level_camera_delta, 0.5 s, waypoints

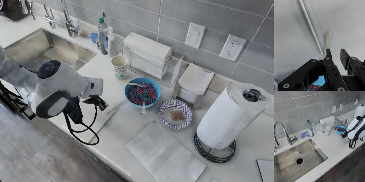R -151 662 450, 30 92 26, -66 0 75, 22. Camera 724, 0 78 62, 100 0 0

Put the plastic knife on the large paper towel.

R506520509502501498501
